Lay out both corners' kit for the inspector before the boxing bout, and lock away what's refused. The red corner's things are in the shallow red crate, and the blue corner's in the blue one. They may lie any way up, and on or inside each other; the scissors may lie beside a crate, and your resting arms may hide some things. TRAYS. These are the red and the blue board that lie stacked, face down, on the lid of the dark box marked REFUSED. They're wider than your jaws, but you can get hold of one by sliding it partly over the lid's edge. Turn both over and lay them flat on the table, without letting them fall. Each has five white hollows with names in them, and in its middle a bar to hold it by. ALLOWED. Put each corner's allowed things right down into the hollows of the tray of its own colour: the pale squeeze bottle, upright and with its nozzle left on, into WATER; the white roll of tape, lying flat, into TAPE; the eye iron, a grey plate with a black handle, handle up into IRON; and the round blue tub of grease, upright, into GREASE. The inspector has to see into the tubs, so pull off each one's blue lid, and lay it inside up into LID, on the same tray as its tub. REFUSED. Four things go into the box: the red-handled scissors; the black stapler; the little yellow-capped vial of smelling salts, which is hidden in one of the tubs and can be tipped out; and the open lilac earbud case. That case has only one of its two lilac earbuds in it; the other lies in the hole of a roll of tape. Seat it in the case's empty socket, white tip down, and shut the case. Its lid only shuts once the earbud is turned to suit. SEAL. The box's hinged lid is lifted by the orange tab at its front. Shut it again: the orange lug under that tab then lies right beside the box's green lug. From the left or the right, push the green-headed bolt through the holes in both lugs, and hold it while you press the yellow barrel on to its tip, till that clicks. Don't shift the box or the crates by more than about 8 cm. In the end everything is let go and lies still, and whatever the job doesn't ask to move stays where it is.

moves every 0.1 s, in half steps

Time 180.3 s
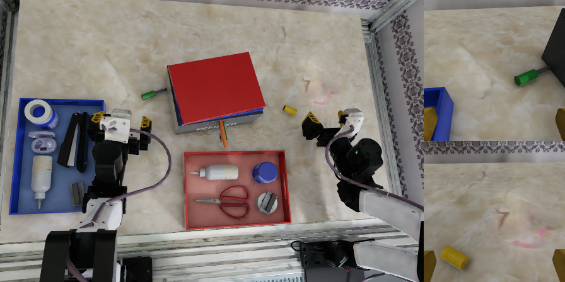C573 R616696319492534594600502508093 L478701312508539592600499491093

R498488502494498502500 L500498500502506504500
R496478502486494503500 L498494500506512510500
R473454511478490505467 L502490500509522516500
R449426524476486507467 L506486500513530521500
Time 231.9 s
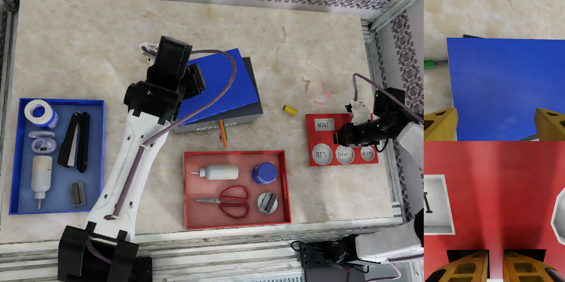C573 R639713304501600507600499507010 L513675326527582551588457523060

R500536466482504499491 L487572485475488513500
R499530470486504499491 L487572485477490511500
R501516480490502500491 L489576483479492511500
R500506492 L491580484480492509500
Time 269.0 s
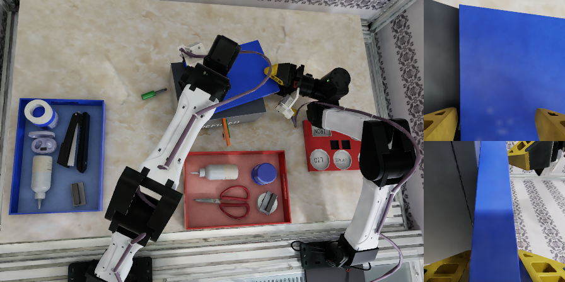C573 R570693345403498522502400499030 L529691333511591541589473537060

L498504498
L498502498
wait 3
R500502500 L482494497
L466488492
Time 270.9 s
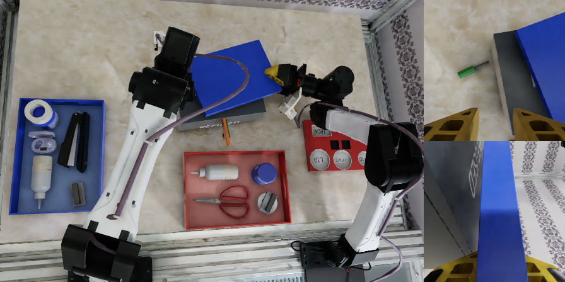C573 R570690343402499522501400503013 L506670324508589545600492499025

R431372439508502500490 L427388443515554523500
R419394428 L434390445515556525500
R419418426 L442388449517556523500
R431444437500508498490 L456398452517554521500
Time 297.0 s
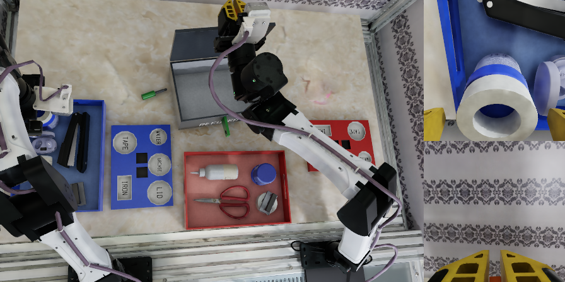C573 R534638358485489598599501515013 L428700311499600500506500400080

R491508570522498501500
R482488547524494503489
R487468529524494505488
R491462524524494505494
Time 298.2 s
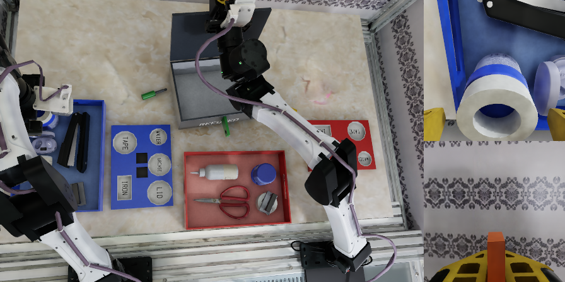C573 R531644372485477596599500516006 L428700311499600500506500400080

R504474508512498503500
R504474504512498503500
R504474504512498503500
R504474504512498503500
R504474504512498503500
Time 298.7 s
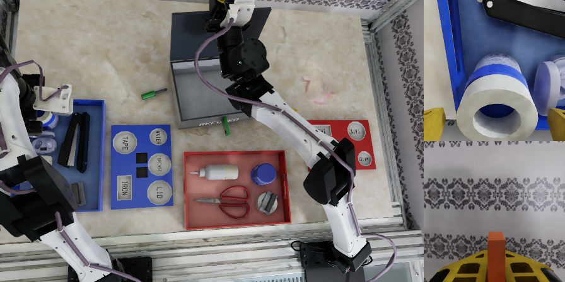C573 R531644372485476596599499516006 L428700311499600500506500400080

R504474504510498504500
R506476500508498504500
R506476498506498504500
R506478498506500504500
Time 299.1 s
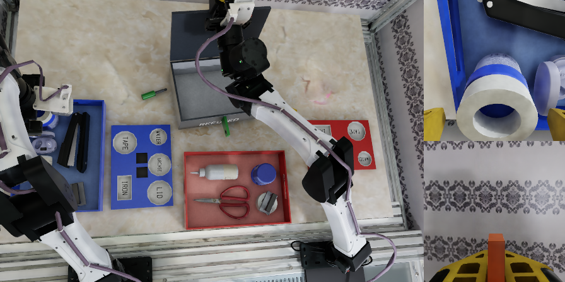C573 R530644373483474595599499517006 L428700311499600500506500400080

R506480496
R504482496
R504486498
R504488498
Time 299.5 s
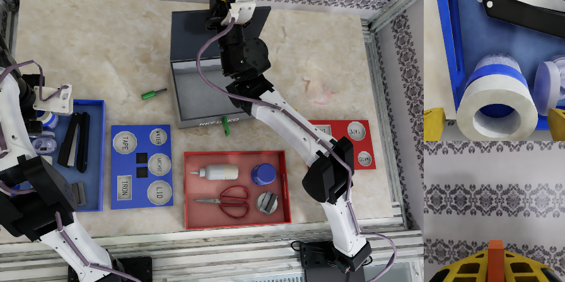C573 R530642373483472595598500518006 L428700311499600500506500400080

R504490498
R504494498
R504496500
R504496500
R504496500
R502496500
R502496500
R504496500
hold
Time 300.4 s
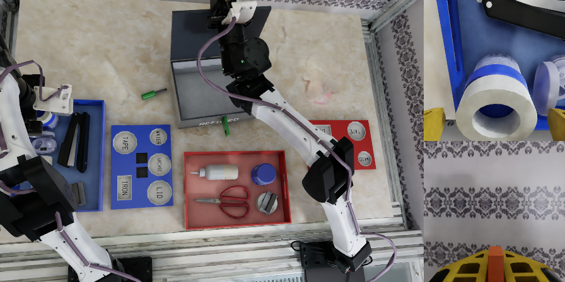C573 R531642373483472595599500517006 L428700311499600500506500400080

hold
hold
R502500500500500500518 L500502500500500500460
R502500500500500500518 L500502500500500500460
R494502498500498498510 L500502500500500500460
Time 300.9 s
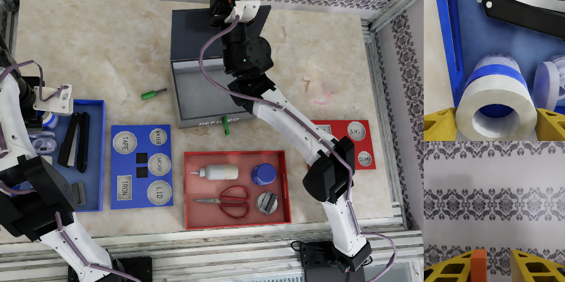C573 R533641374486471595599501514023 L428700311499600500506500400058

R484504493498494498500 L500502500500500500460
R484504493498494498500 L500500500500500500460
R486504493498494498500 L500502500500500500460
R486504493498494498500
R486504495
R487512471 L500480500
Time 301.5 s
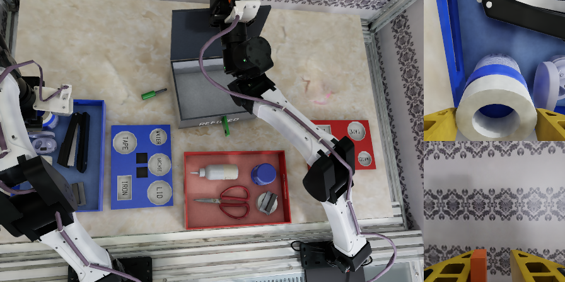C573 R533641374486471595599501515023 L428700311499600500506500400058

R490518448 L500460500
R497518438 L516436497500500504490
R501496436500500502500 L533426489498502508490
R502474452504500506500 L535444482496500508490
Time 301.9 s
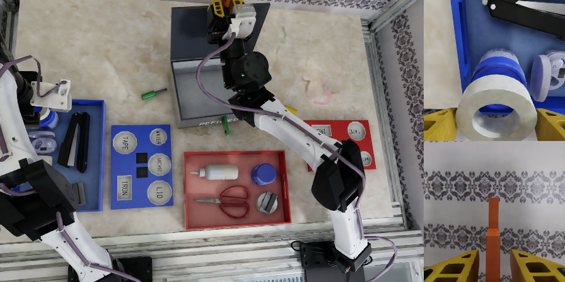C573 R532648367483476596599498517023 L429695311498600499505499400058

R508466462496506508500 L557450479498500510490
R511466468488508509500 L569452475503498512490
R513480469476510507500 L584458468503498514490
R507494476478508503500 L561468479505496512490
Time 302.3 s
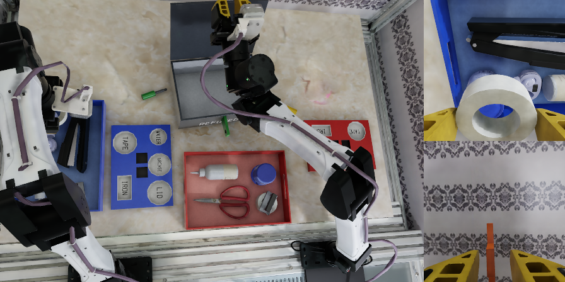C573 R534640362487478597599504514023 L441690306495600496502496400058

R510514466472510501511 L555482488507494514490
R512536456466510500511 L555496488507492514490
R517548445460512498506 L567502483507494514490
R512534455468510501500 L554494496513496513490
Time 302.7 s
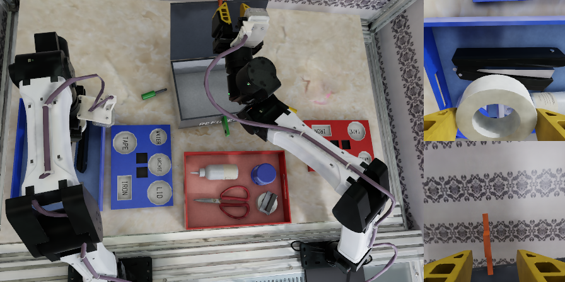C573 R536641356492490599599507509034 L452692302491599492502492400058

R519532445470510501500 L552494500515494513490
R527542437468512501500 L552500498517492515490
R534556423462512498500 L564510491513494515490
R523544439472510499500 L552504498514496511490
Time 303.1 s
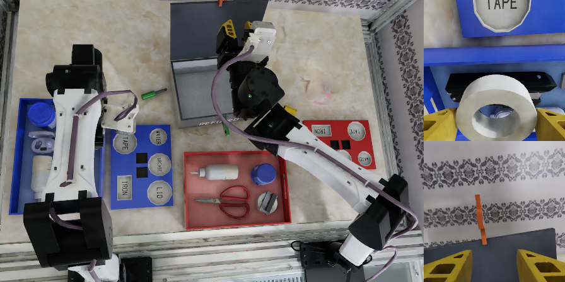C573 R539643347495503600599509504034 L463694299486599492502492400058

R525542435474510501500 L550510504516494511490
R529552431472512501500 L548518502517492513490
R536564418468514499500 L558530493515492515490
R527548435474510497500 L550518500515494513490
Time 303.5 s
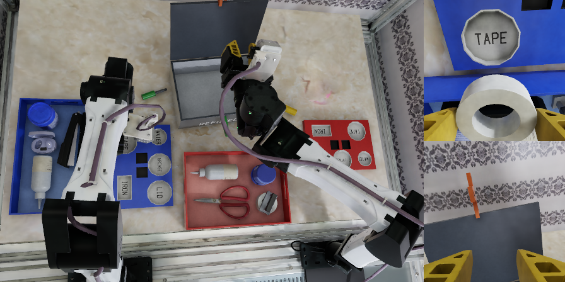C573 R542647337498514599599512500034 L472699296481598491502491400058

R531546433476512497500 L532520511518494511490
R535552430474512497500 L513528515518492511490
R542564416470514495500 L510542510516494511490
R533552433476510495500 L509532512514496509490
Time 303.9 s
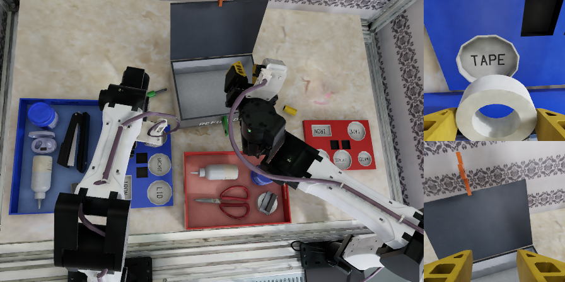C573 R545650327501523597599514496034 L476704295478597493504493400058

R535552432478512495500 L507526516514498507490
R541558430476514495500 L501526520512496505490
R546566414474514493500 L497534514510496504490
R537554432478512493500 L500530510508498504490
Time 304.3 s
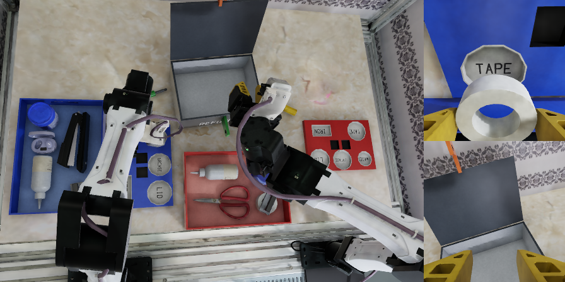C573 R548655317502532595599515492034 L476707296477597496505497400058

R543552432478512493500 L500526508506498504490
R547556428478514491500 L500520510
R552564414476514491500 L500518510
R543552430480512489500 L500516508
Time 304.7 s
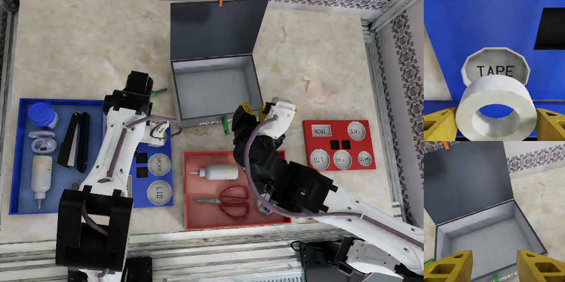C573 R551660307504541591598516489034 L476708296477597497506498400058

R547552430480512489500 L500516506
R553554428480514489500 L500514504
R558560415477514487500 L500508502
R551548432483512487500 L500504504
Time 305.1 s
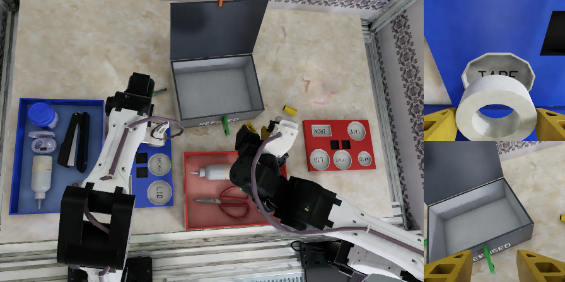C573 R554665297506549587597517484034 L476710297475597498506499400058

R555550432481514487500
R559556427479514487500
R560562413477512487500
R553552428481510485500
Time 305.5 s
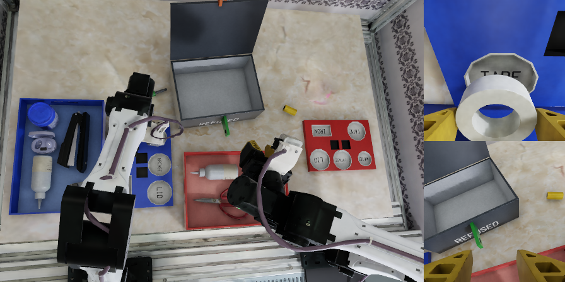C573 R557670287508556582596516479034 L476710297475597498506500400058

R555550430479510487500
R559554429477512487500
R564562415473512487500
R557550431479510485500
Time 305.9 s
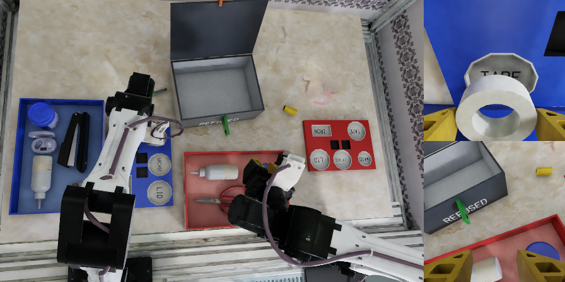C573 R560675278509564576595517474034 L476710297475597498506500400058

R559550431477510485500
R563554427475512485500
R568560415471512485500
R561548433477510483500
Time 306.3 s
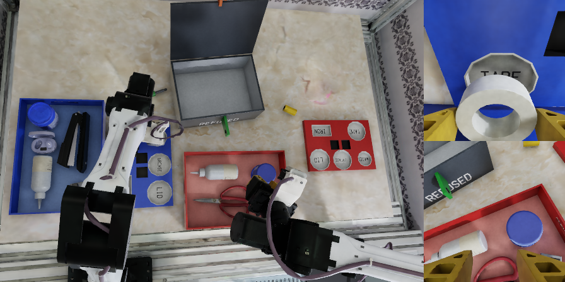C573 R564682268510572568594515469034 L476710297475597498506500400058

R563548439475512483500
R563546443475512483500
R565548441473510483500
R563544443475508481500
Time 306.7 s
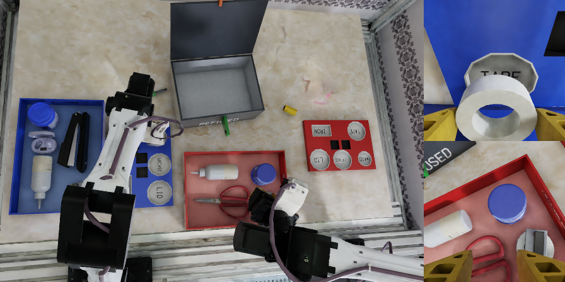C573 R567687261511580559592514464034 L476710297475597498506500400058

R558532459481506481500
R556530466481508481500
R555530470481508479500
R555530472479508479500
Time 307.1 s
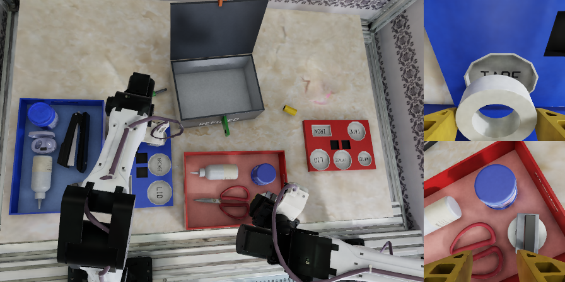C573 R568690257511585552591512461034 L476710297475597498506500400058

R557530475481506479500
R557530477481506479500
R557526481483506479500
R553524484483508479500
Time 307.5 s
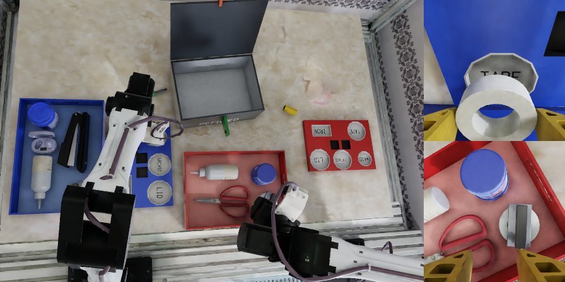C573 R569693255512588546591509459034 L476710297475597498506500400058

R551524486481508481500
R549522488485506479500
R547518488489502479500
R545516488493500480500
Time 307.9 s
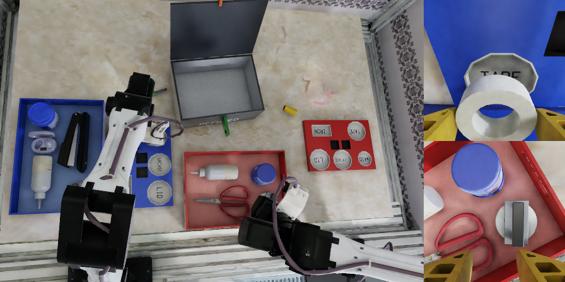C573 R570694254512591540589508455034 L476710297475597498506500400058

R544514490493500478500
R544514492495500478500
R542512492495500480500
R542510492495500480500
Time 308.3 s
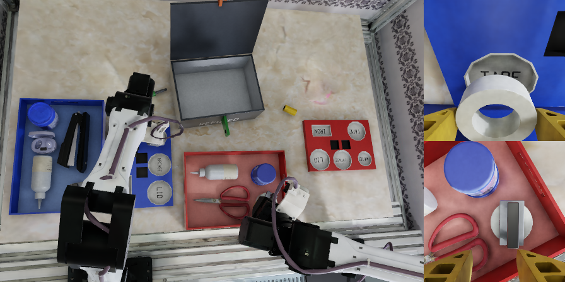C573 R572696254515591539589505455034 L476710297475597498506500400058

R534506494497500482500
R524504495497498486500
R514502497498498492500
R508502498500498494500
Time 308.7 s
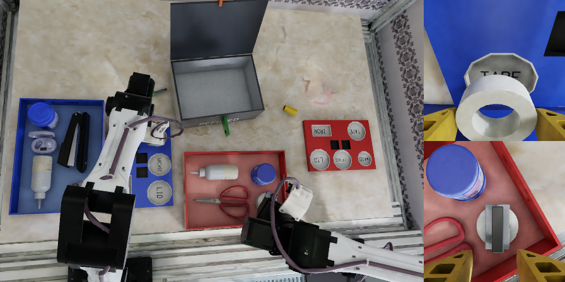C573 R575696253520590538589500455034 L476710297475597498506500400058

R504502500
hold
hold
hold
R502520508500502500500 L504502496
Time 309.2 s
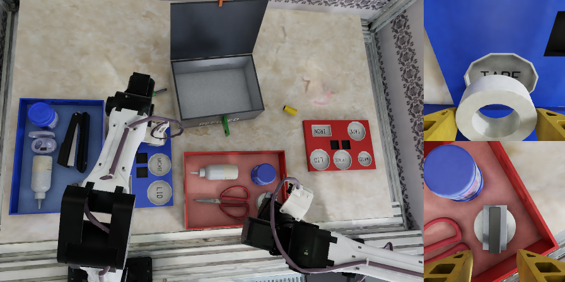C573 R576696253521590538589498455034 L476710297475597498506500400058

R505540512500504500500 L508506492
R505554518 L508506492
R493552520502504504500 L504506492
R481536519504502508500 L500506492
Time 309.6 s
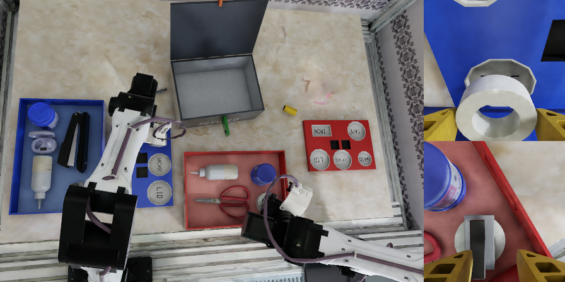C573 R580703254526590536588493453034 L477710297475597498505500400058

R477530519505500512500 L498510492
R479528517505500512500 L498514492
R483532515504500510500 L498516492
R485530511502502510500 L500518496
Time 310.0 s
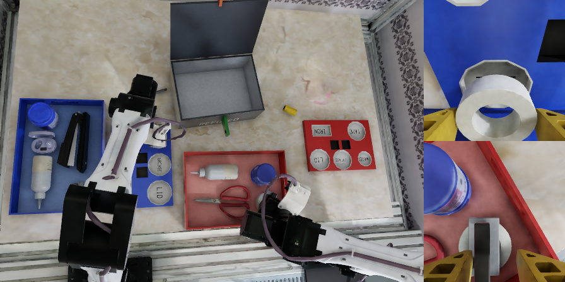C573 R579705256525589538589495454034 L477710296475597497505498400058

R486530509500502508500 L500522500
R484516505498502508500 L500520502
R478506505500500510500 L502516504
R480504503500502510500 L506510506506498498490
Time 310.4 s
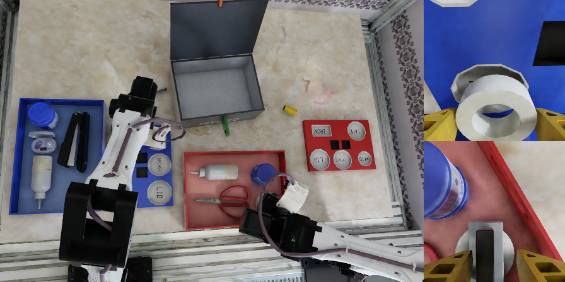C573 R580708256525589538589495454034 L477712295475597495505497400058

R482504503500502508500 L512508509506498496490
R484504501500502508500 L516508509506498496490
R488502501 L518508509506498498490
R492500502 L516508509506498496490
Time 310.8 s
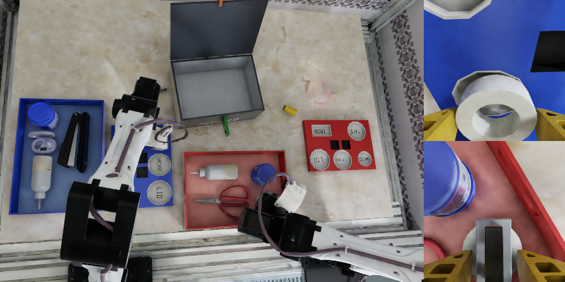C573 R578708256522590538588498453034 L479712295474597496504497400058

R496498502 L510508508506498496490
L506508510506496496490
L506508510506496496490
L506506510506496496490
L506506510506496496490
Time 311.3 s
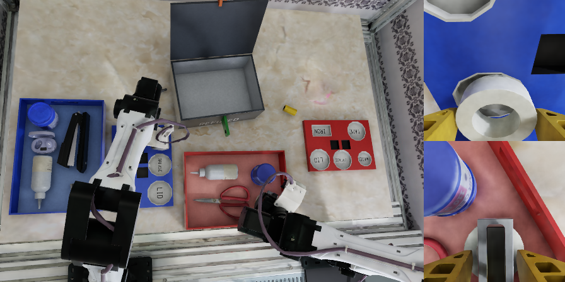C573 R578708256522590538588498453034 L479712295474597496505497400058

L506506508506498498490
L504506506
L502506502
hold
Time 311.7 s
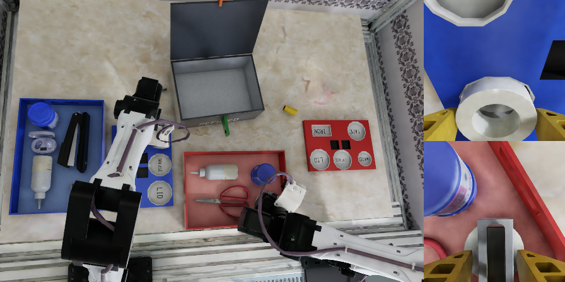C573 R578708256522590538588498453034 L479713297475597498506500400058

hold
hold
hold
R500498500500500500466 L498502498498500498490
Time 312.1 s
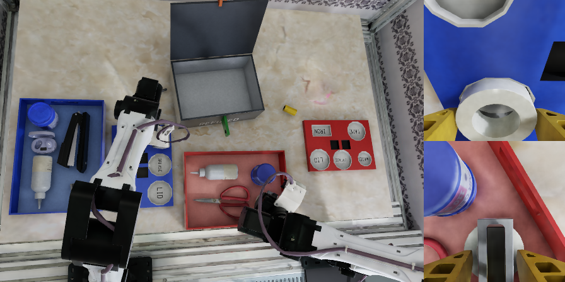C573 R578708256522590538588498453024 L479713297475597499506500400058

R500498500500500500466 L498504500
R500498500500500500485 L498508498498498496490
R500498500500500500488 L498508500500498494490
R500478500500500500488 L498508500501500486490
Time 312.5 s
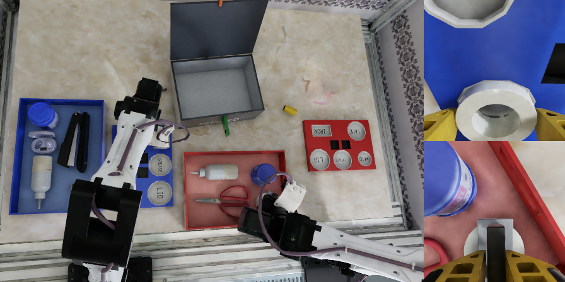C573 R577708256522590538588498453013 L480714296475597498506500400058

R500458500500500500488 L500508500501500478490
R502444500500502498490 L502510500501500472490
R508440498500506498490 L504512500503502468490
R526442507498520494490 L504512500503502468490
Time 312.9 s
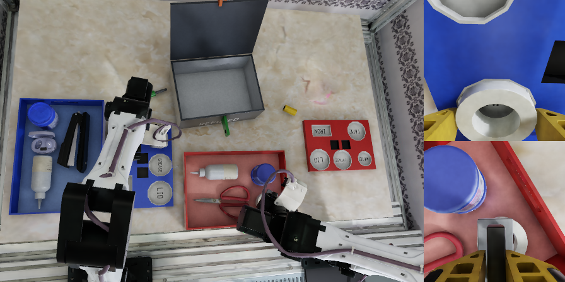C573 R575702257521590537588499452013 L479714296486599498508499400058

R541444518494532490490 L506512500503504468490
R558450537495540488490 L504510500503504476490
R572462545493540484490 L504506500503506482490
R568478535491530482490 L502504500503506488490
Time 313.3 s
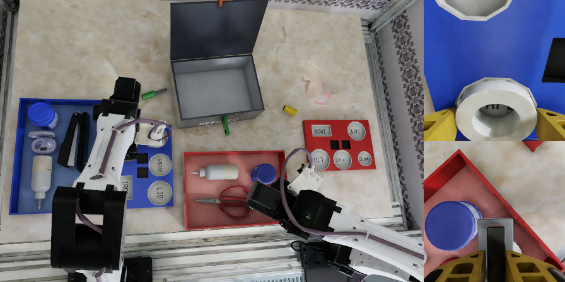C573 R582694265529590531576498435013 L479715296496600499508499400058

R566488535491526482490 L502502500502506492490
R564492541491522484490 L504502500502504492490
R568492551491524486490 L504502500502504494490
R570494555491522486490 L502502500502504494490
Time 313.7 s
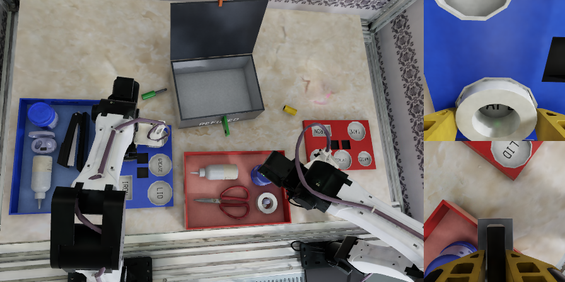C573 R591693274538590522562493422013 L479715296496600499507499400058

R568496555491518486490 L502502500502504494490
R566498555491514486490 L502502500502504494490
R565500557493514486490 L504502500502504494490
R567500561493514484490 L504502500502502494490
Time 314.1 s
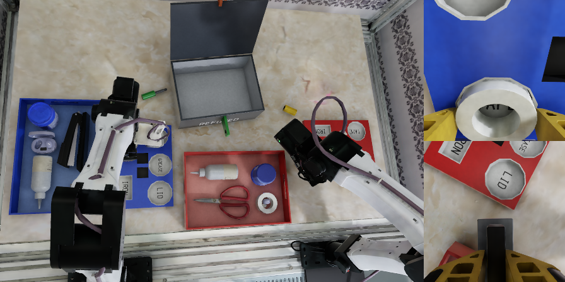C573 R601693284542590513550489414013 L479715296496600499507499400058

R565502561493514484490 L504502500502502494490
R567504563493514484490 L502502500502502494490
R567506561493516484490 L502502500502502494490
R567508559493516484490 L502502500502502494490
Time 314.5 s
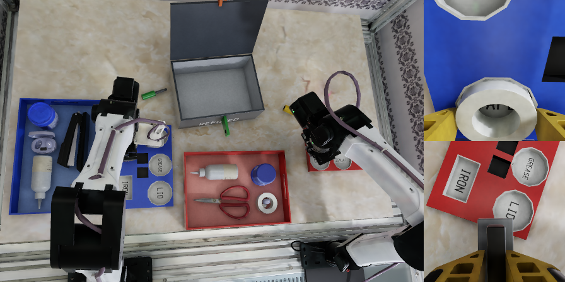C573 R609694294545589506539487409013 L479715296496600499507499400058

R567512559491518484490 L502502500502502494490
R568516555489520481490 L502502500502502494490
R564516549489520481490 L504502500502502494490
R556522537489522481490 L504502500502502494490
